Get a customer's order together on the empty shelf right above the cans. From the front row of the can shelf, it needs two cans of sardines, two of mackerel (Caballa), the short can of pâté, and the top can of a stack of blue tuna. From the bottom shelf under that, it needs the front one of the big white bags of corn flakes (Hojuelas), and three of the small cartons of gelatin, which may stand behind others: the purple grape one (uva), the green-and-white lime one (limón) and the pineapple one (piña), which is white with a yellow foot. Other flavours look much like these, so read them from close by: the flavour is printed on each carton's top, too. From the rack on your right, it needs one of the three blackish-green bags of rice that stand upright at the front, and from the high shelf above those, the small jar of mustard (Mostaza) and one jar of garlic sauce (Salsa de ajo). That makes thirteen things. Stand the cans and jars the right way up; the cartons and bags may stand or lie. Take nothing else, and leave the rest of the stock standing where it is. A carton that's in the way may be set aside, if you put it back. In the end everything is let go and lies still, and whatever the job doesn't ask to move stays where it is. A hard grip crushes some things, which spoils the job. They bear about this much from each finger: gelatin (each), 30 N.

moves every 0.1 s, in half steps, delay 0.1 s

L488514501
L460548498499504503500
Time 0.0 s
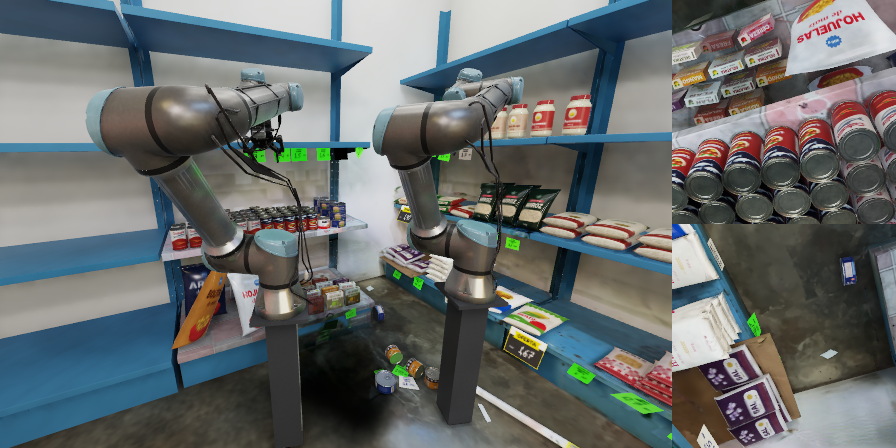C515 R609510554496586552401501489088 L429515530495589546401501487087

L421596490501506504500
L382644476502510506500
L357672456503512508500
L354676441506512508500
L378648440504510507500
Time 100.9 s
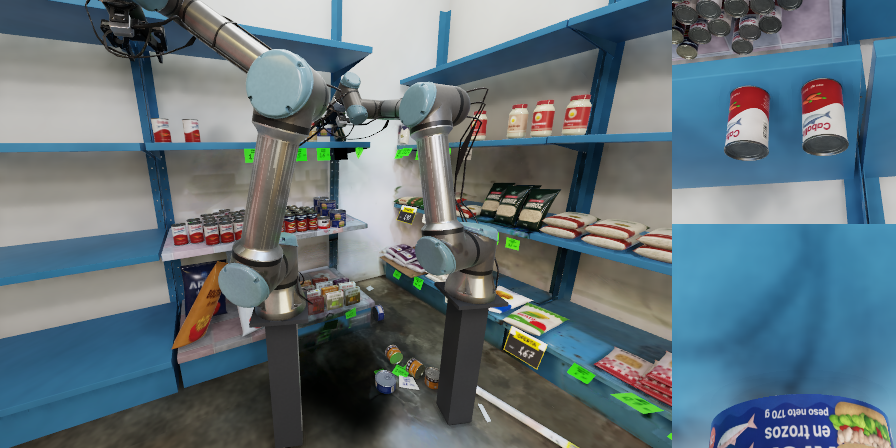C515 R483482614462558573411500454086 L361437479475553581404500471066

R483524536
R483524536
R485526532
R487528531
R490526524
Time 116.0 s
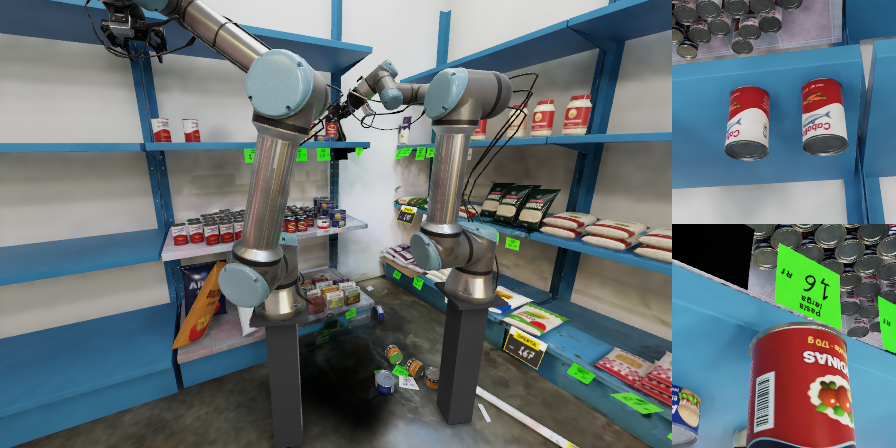C515 R491472578426556538453498412053 L361437479475553581404500471066

R482494541
R482500541
R482504541
R482506541
R482508541502498499490
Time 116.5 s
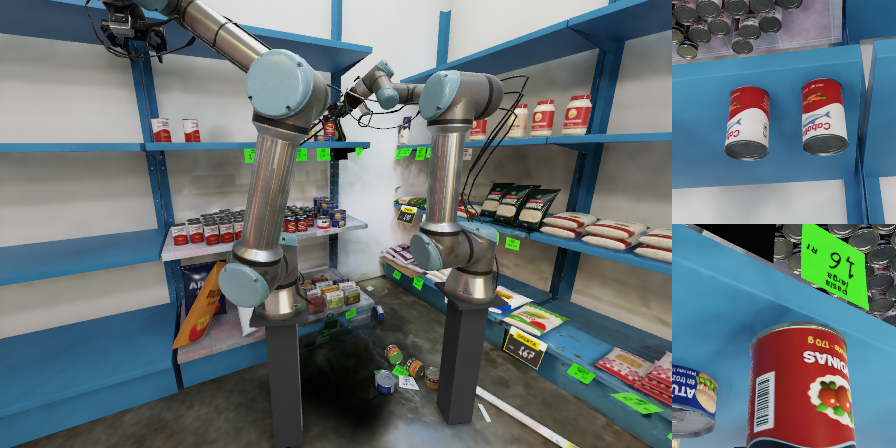C515 R489471584427556539452499412053 L361437479475553581404500471066

R482510538
R482510538
R482512538
R481514537
R481518537
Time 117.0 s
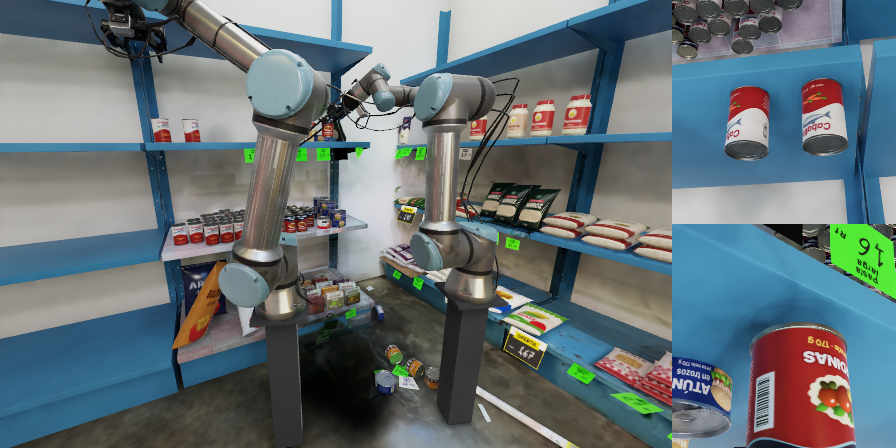C515 R486473590427556539453500412053 L361437479475553581404500471066

R482520534
R482524531
R485526527
R487526521
R490524514
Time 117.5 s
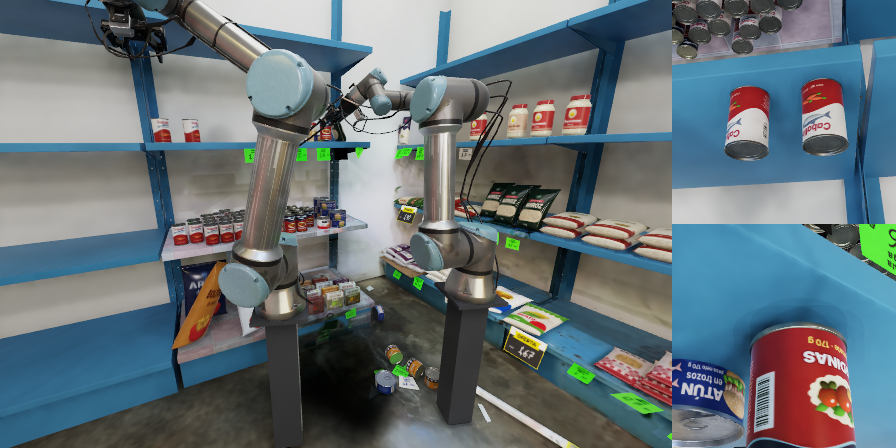C515 R484476594427556539453500412053 L361437479475553581404500471066

R491518508500500500514
R493516504500500500512
R495510503500500500512
R497508502500500500512
R497506502500500500512
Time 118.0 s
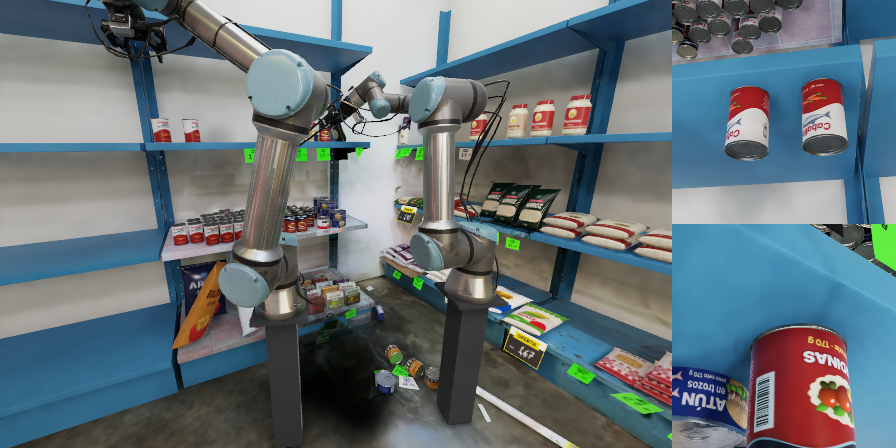C515 R483478595427556539453500412059 L361437479475553581404500471066

R498506501
R498504501
hold
hold
hold
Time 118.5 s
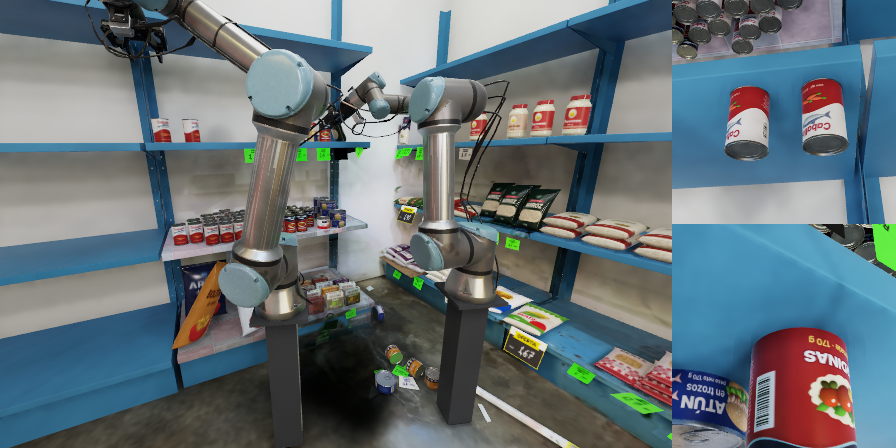C515 R483478596427556539453500412064 L361437479475553581404500471066

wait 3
R517482489
R535466477
R551446458504502502500
R564428440505506504500
R561428433507508507509
R555430427508510509509
R539450443507508507509
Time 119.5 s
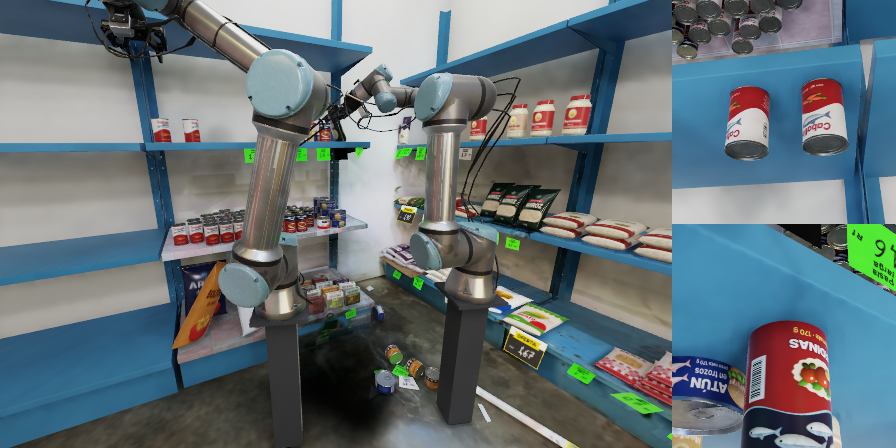C515 R490471589427554541451501413064 L361437479475553581404500471066

R525466462505506504509
R514480478
R508488490
R504494495
R503496498
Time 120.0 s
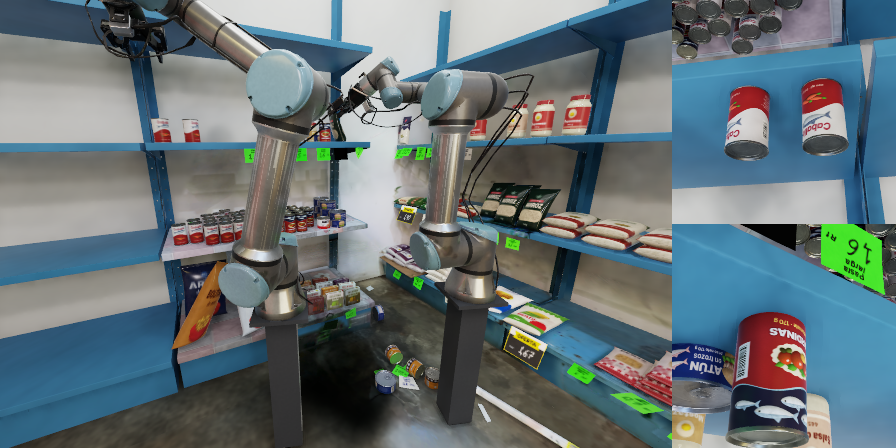C515 R493466584427552544449502414073 L361437479475553581404500471066

R503498498
hold
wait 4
R491514494
R472548476499498498500
R444598446496496498500
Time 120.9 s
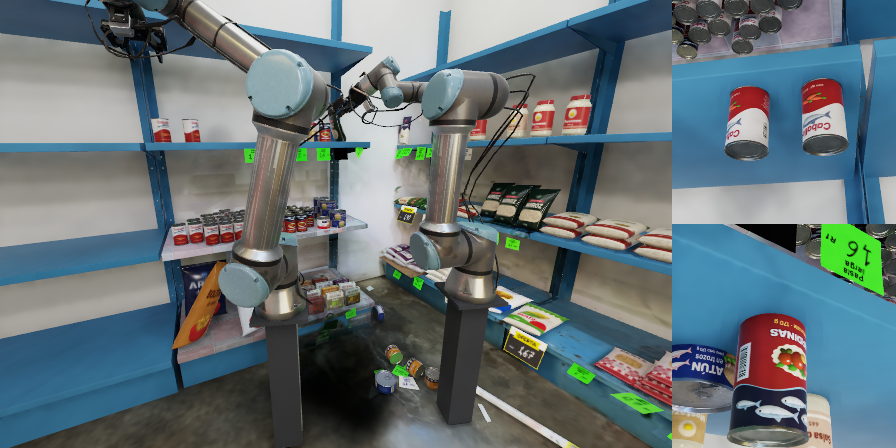C515 R494466583427552545449502414073 L361437479475553581404500471066

R418650411495492496500
R401696374494490494500
R420662392495492496500
R423678371496492493500
R432678360497492495500
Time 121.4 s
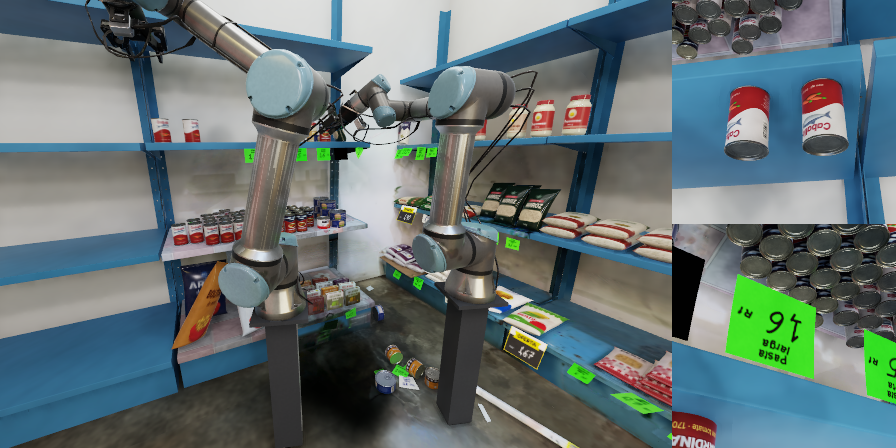C515 R482490569427555540452500412073 L361437479475553581404500471066

R442674356497494495500
R456644373497494495500
R470600409
R484560443
R492530470
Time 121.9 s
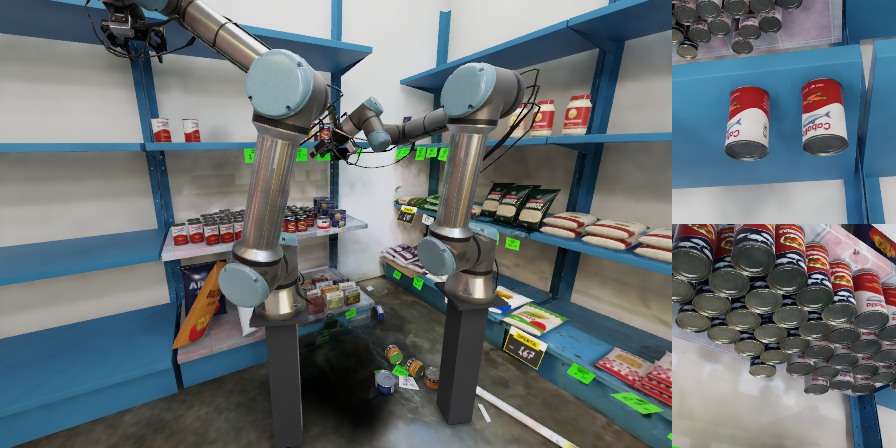C515 R475510553427557537455500411073 L361437479475553581404500471066

R494514484
R497506492
R498502497
hold
hold
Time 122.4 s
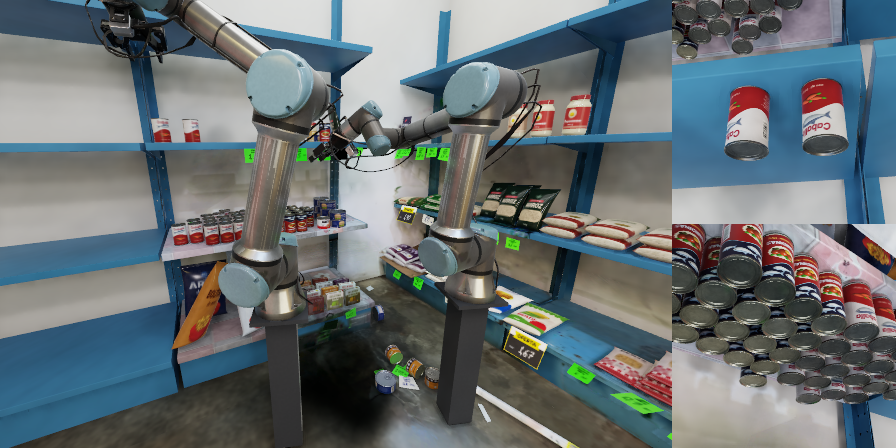C515 R474513550427558537455500411073 L361437479475553581404500471066

R494512509
R482548534
R464602568
R449664600
R441718620499498498500
R454686596
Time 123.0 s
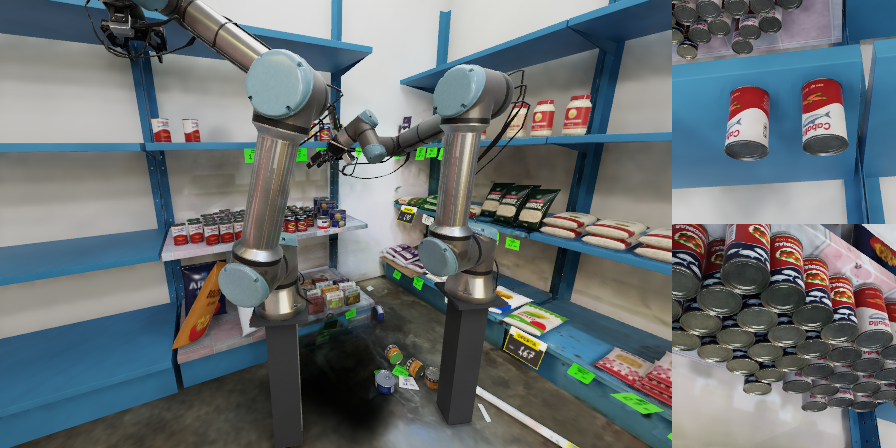C515 R470523556427557537455500411073 L361437479475553581404500471066

R457710594
R467716583
R473714571499498498500
R482684556
R489630537
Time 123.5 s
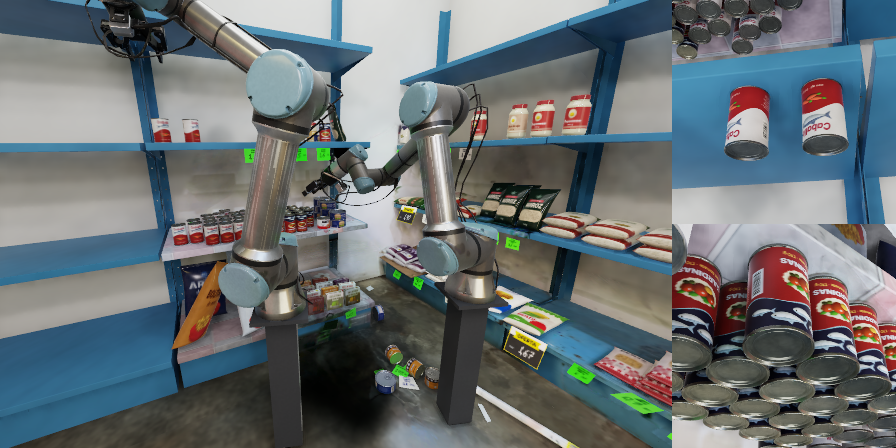C515 R464554570427558536456500410073 L361437479475553581404500471066

R496580522
R499544513
R500522507
R501512504
R502508503
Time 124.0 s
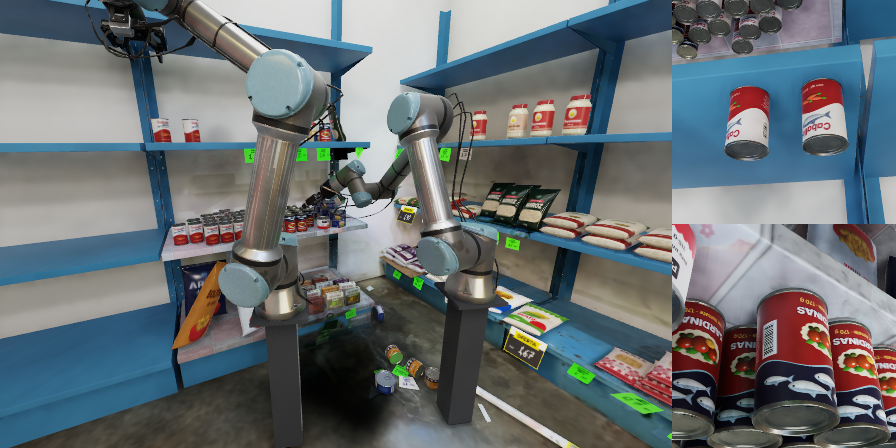C515 R462567573427558536456500410073 L361437479475553581404500471066

R502504503
hold
hold
hold
hold
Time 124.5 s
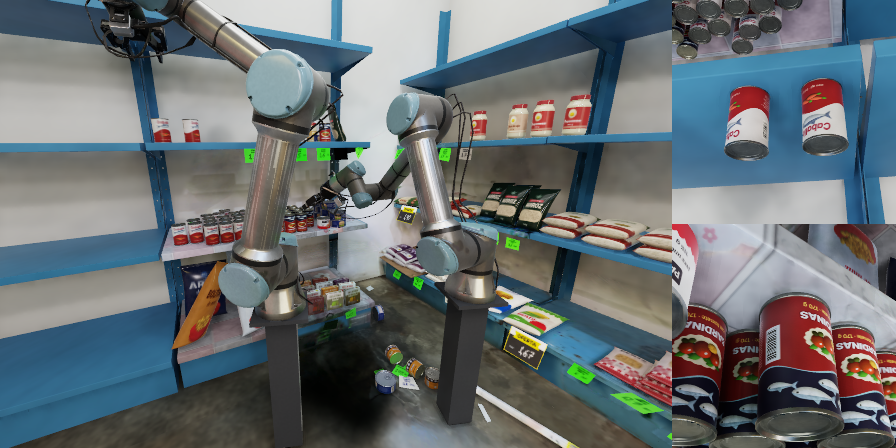C515 R463568574427559535456500410073 L361437479475553581404500471066

hold
R497508499
R497518499502498503500
R493526500503496505500
R491534501502496506500
R489536502502496506500
R488538503502496506500
R484536506503496505500
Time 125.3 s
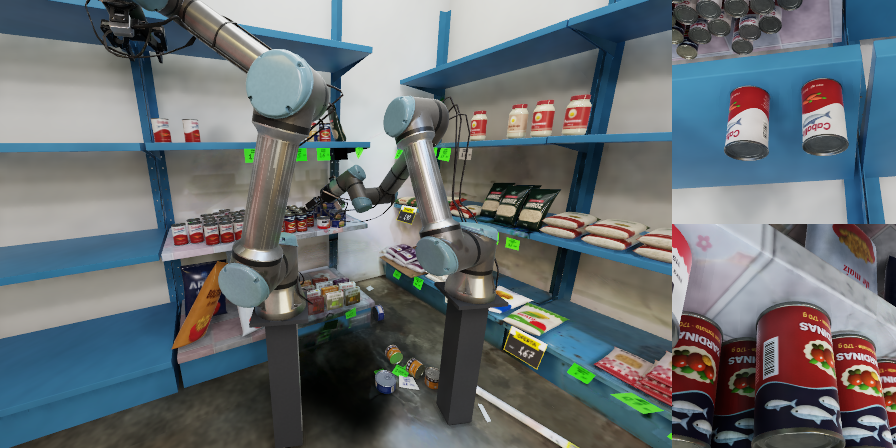C515 R462571574425557535458500409073 L361437479475553581404500471066

R483536507503498505500
R478534507503498505500
R477530508
R472528509
R471526510502498503500
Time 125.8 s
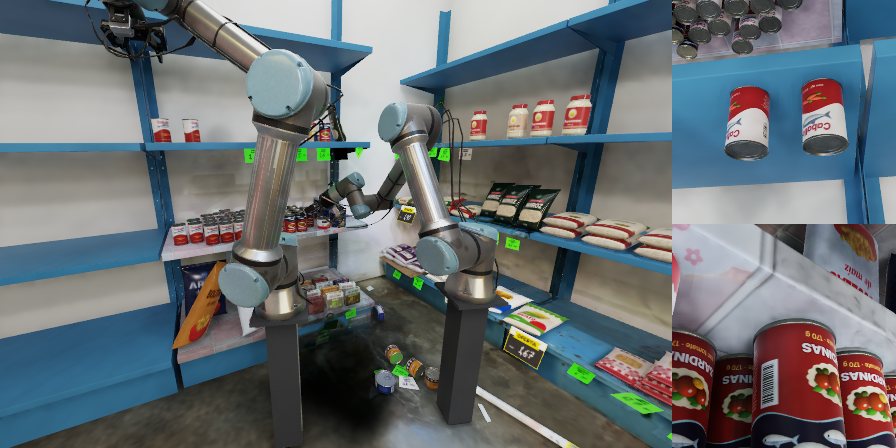C515 R459577575424555535459500409073 L361437479475553581404500471066

R471522510
R471520510
R475516510
R478514507
R484508506501500502460
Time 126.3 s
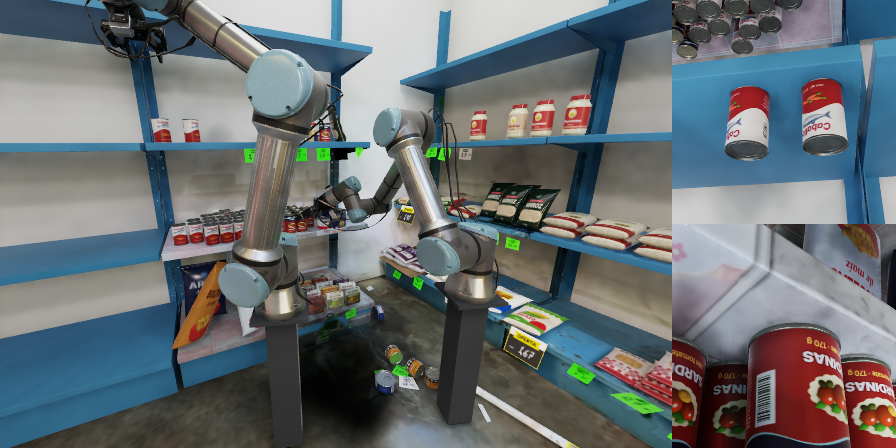C515 R455580577423553534460500409073 L361437479475553581404500471066

R488504503501500502460
R492502503500500500460
R496500501
R497500499500500500460
R497500499500500500470
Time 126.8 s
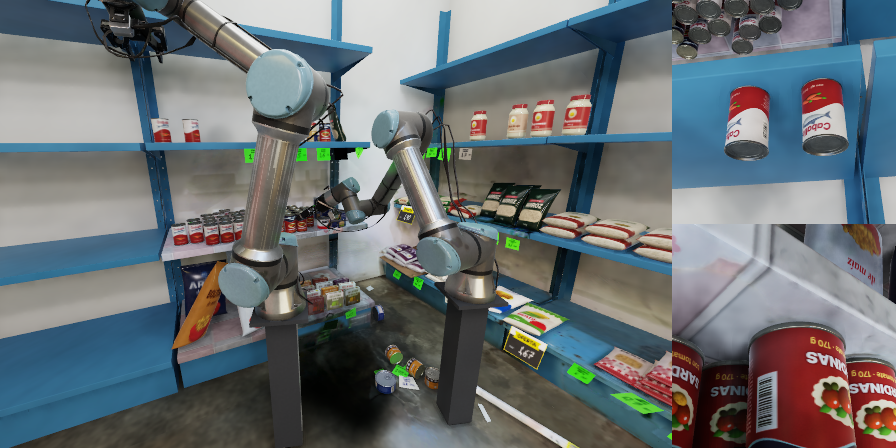C515 R454581577423553534460500409053 L361437479475553581404500471066

R497500499500500500470
R499500498500500500470
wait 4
R500488500
R502476499
R505456497
R508436497
R519416492
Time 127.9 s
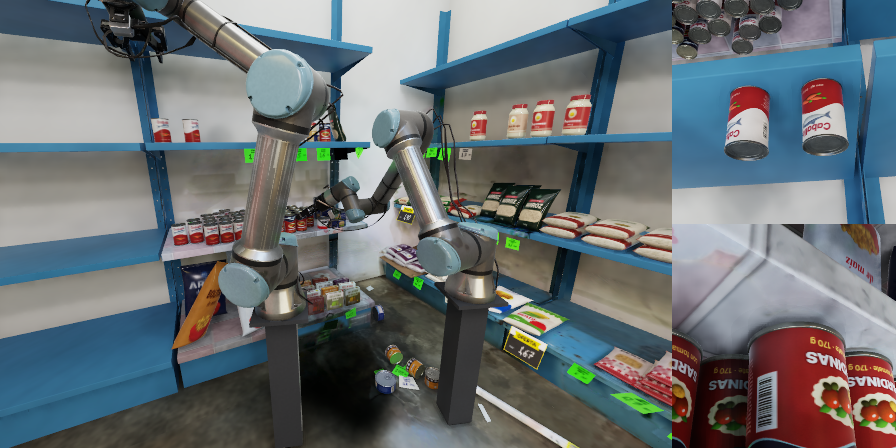C515 R454579577423553534460500409053 L361437479475553581404500471066

R528402488
R548388482
R564378476
R571384474
R575396471
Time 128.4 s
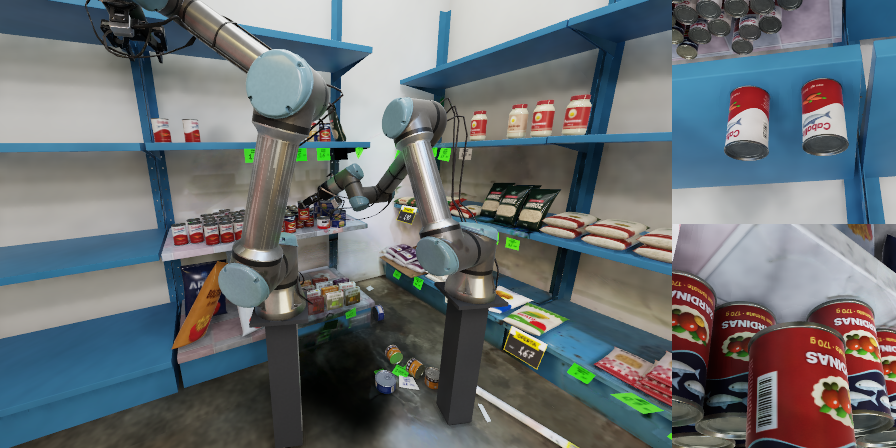C515 R460563574423553534460500409053 L361437479475553581404500471066

R558424478
R540450485
R523472492
R512484497
R506492498
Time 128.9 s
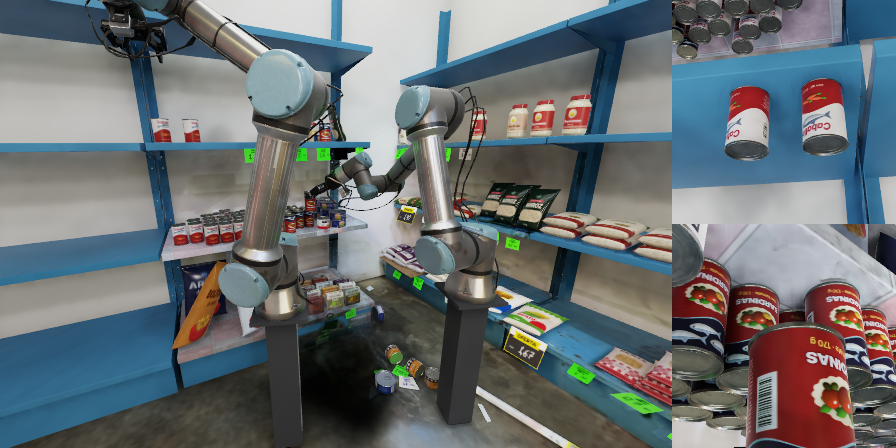C515 R466554572423553534460500409053 L361437479475553581404500471066

R503494501
hold
hold
hold
hold
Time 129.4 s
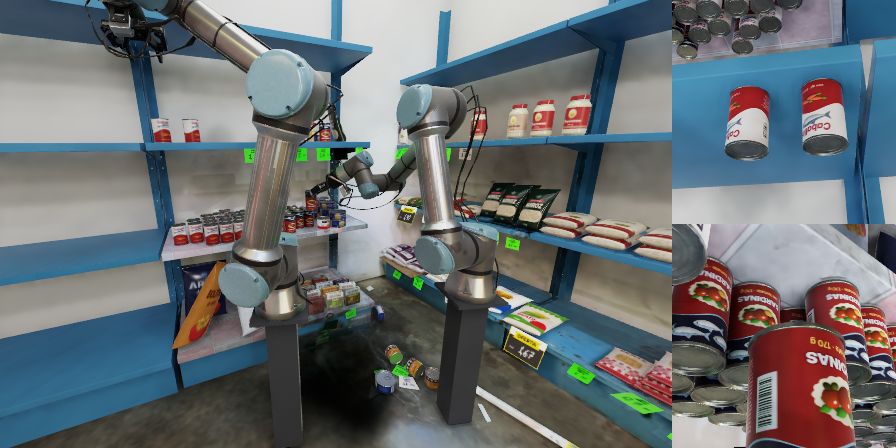C515 R467553572423553534460500409053 L361437479475553581404500471066

R517480493
R537460487
R568424479
R592398472500502500490
R606374472
R614360472
R589390478
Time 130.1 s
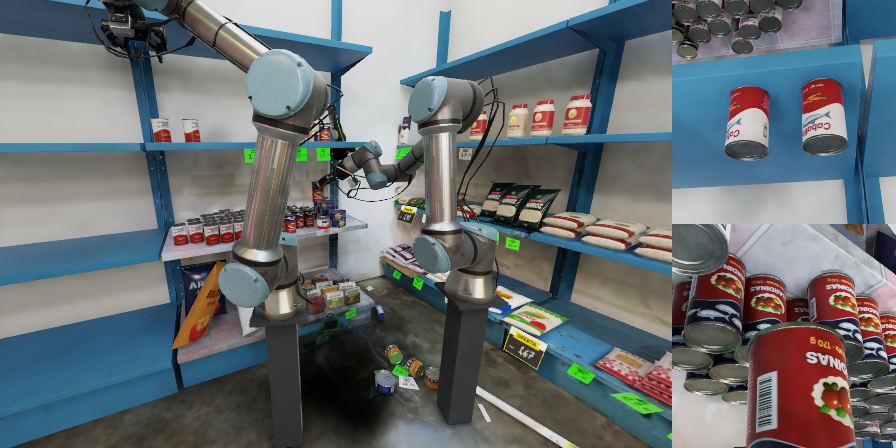C515 R477541569423553535459500409053 L361437479475553581404500471066

R586382485497502499490
R585376491
R589358500
R592340508
R570372508
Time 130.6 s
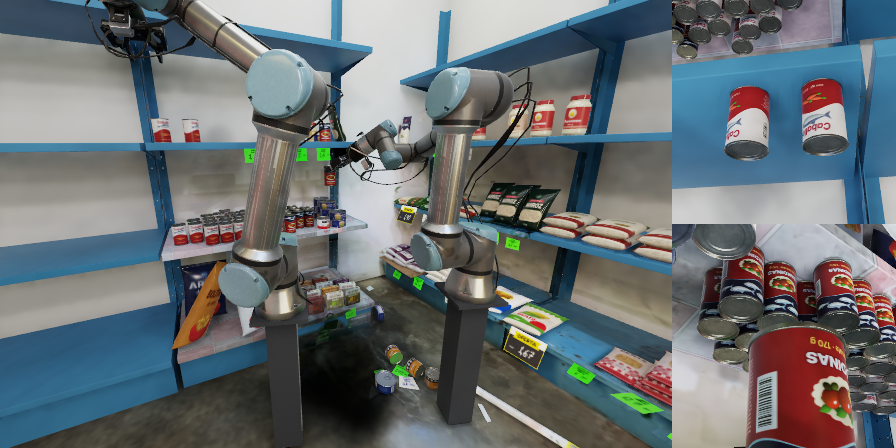C515 R491522567423554535458499409053 L361437479475553581404500471066

R565368514
R562364521497502499490
R559354530
R556344537
R546344544500502500490
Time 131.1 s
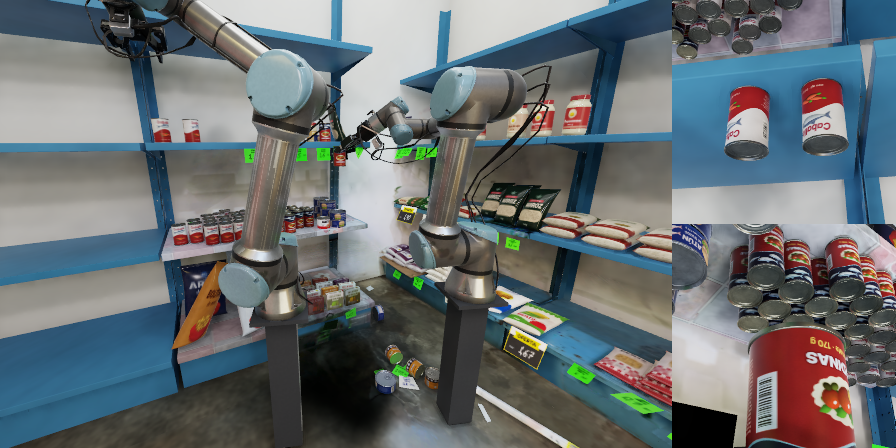C515 R501502570423554535458499409053 L361437479475553581404500471066

R538348549503504501490
R525358558
R514372568
R506398566
R500420565
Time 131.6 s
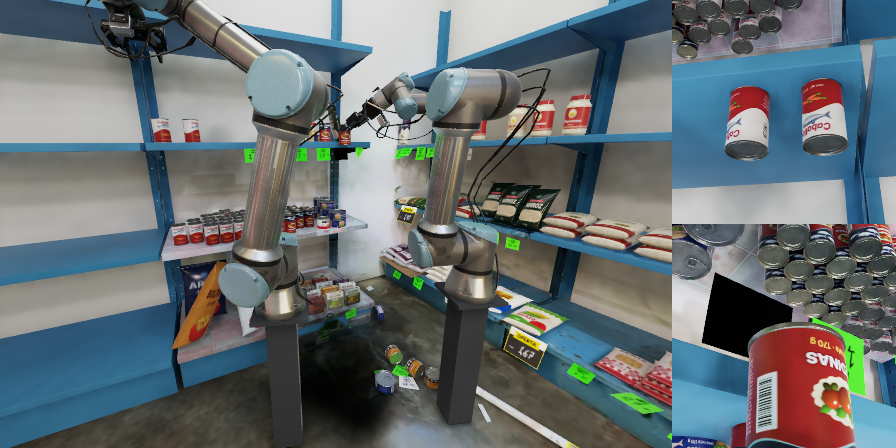C515 R507478579424554537456500410053 L361437479475553581404500471066

R498444557
R494462552
R494476548
R491484544501500502490
R491492544
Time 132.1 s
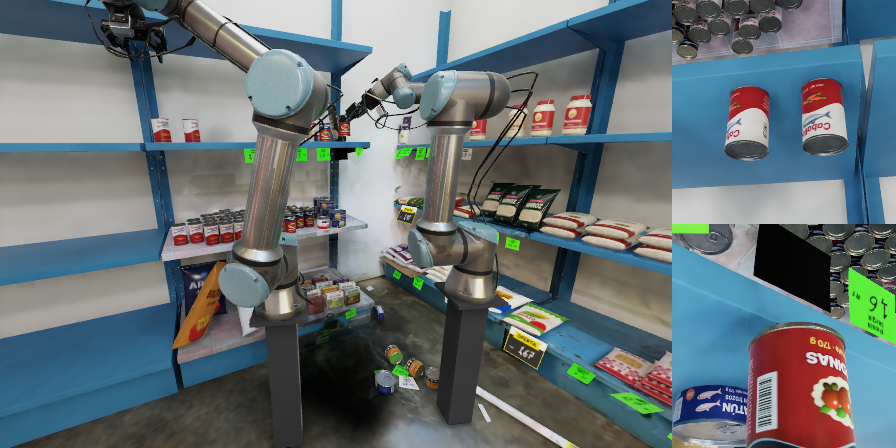C515 R506471587424554537456500410053 L361437479475553581404500471066

R490498543
R489502544
R487504542
R487508542
R486510541500498500490
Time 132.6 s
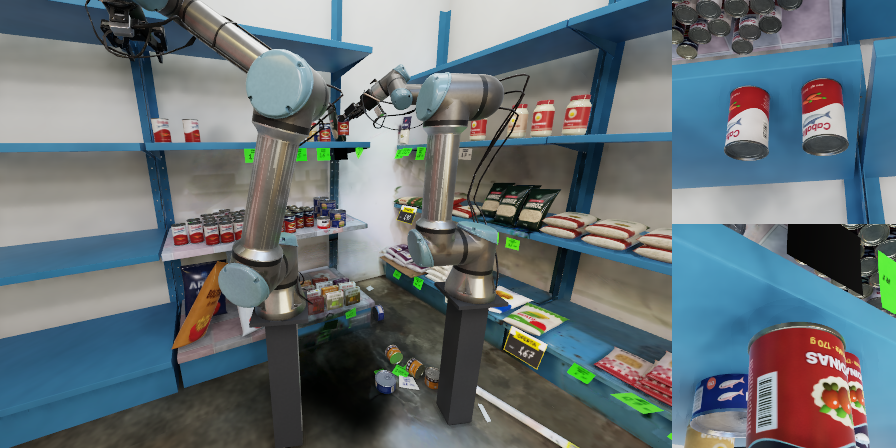C515 R505470594424553537456500410053 L361437479475553581404500471066

R486512541
R486514541
R485516539
R485518539500496500490
R486522536
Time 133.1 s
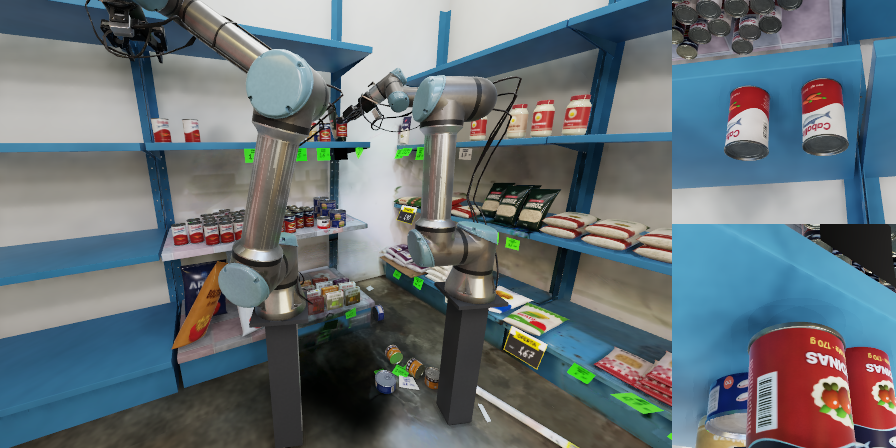C515 R503472599424553537457500410053 L361437479475553581404500471066

R486524533
R486526529
R488530525
R489528519
R490526514
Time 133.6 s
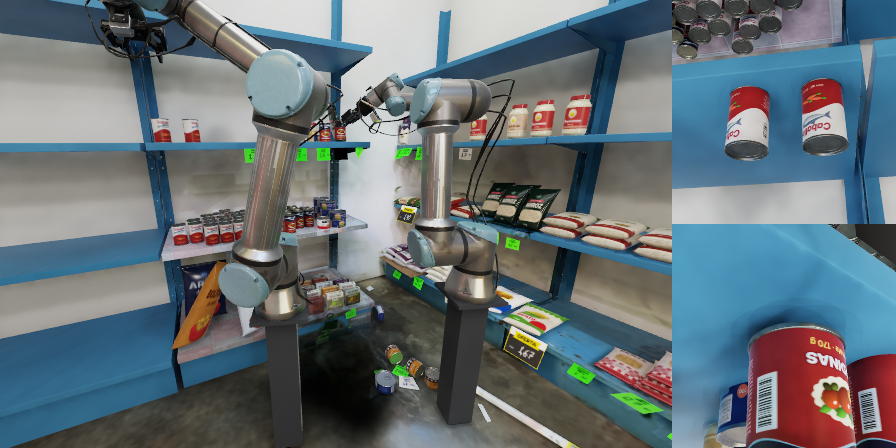C515 R501475604423553536458500409053 L361437479475553581404500471066

R493522507500500500514
R496516505500500500512
R497512502500500500512
R497508502500500500512
R498506501500500500512
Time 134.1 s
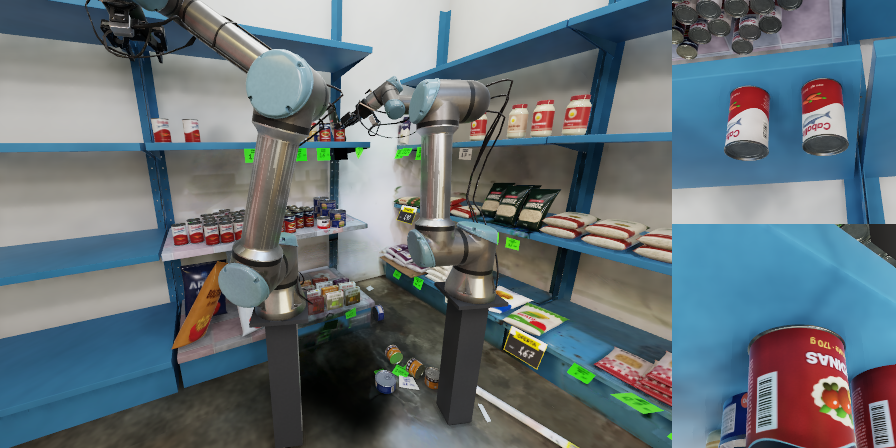C515 R501477605423553536458500409059 L361437479475553581404500471066

R498506501
R498506501
R498504501
hold
hold
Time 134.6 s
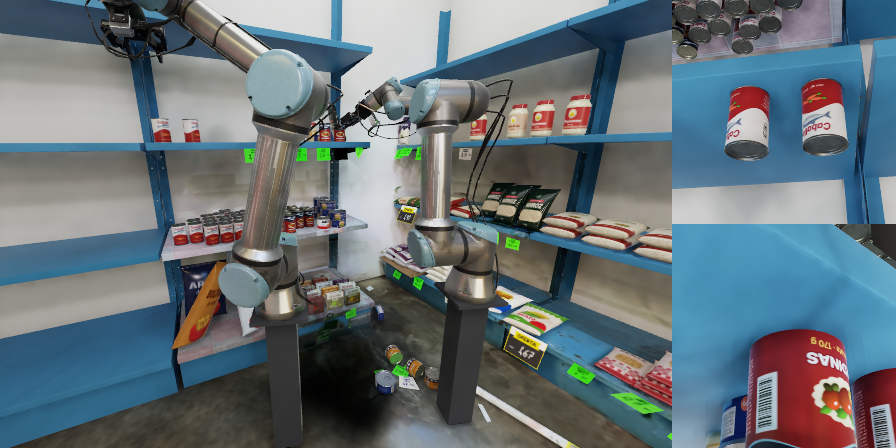C515 R500478605423553536458500409064 L361437479475553581404500471066

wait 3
R514488493
R527476487
R542464476
R552450470502502499500
R549452469503506498513
R542456469503508498513
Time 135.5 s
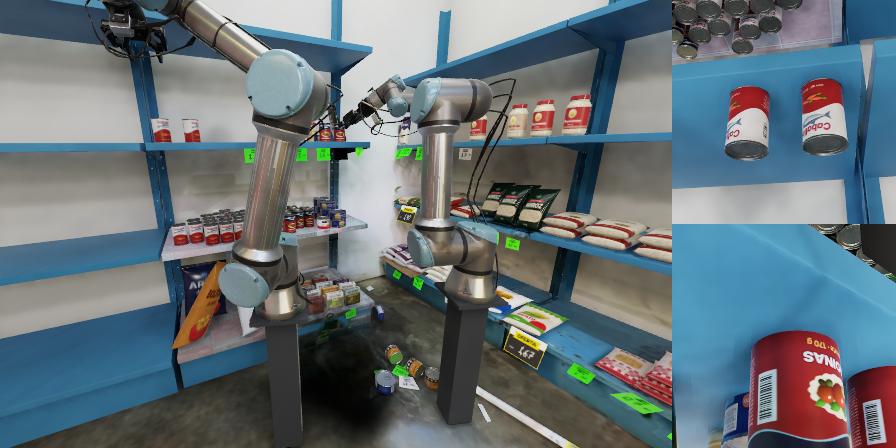C515 R504475603423553536458500409064 L361437479475553581404500471066

R530468477503506498513
R520482484502504499513
R512490489502502499505
R507494496
R505496497
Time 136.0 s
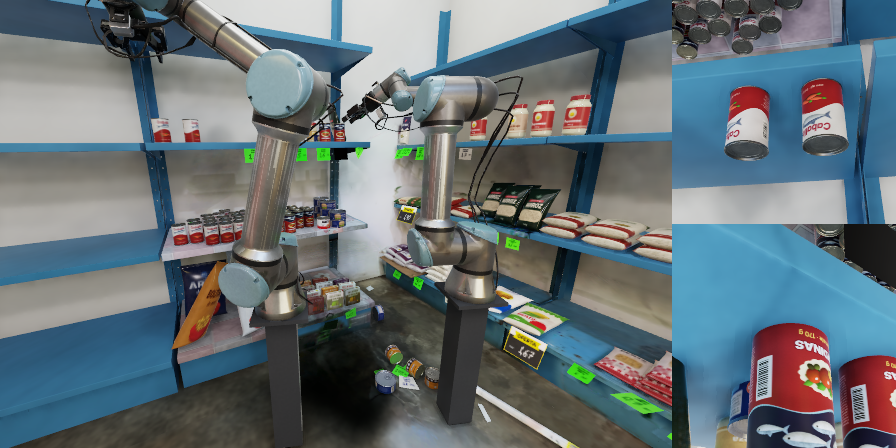C515 R508471600425553538455501410077 L361437479475553581404500471066

R503498498
hold
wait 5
R497510495497504499500
R493536476492512496500
R489572447487522492500
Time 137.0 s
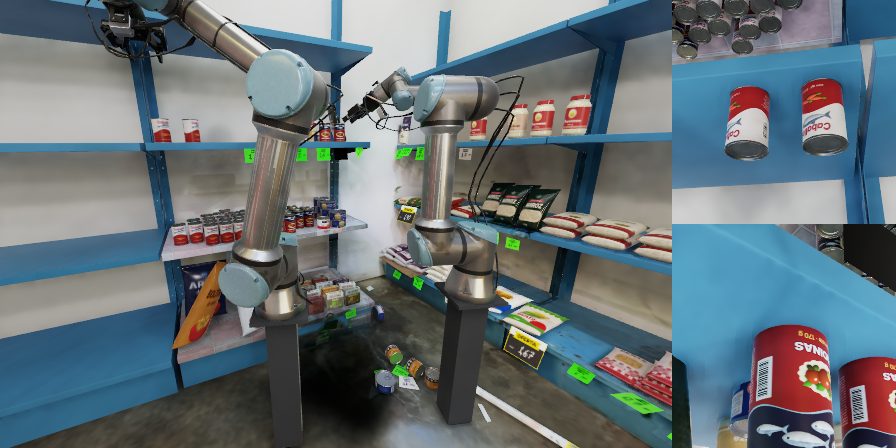C515 R509472599425554539454502411077 L361437479475553581404500471066

R486612415482536488500
R492646387480548485500
R503668365480558485500
R520674354481564486500
R533666355486566490500
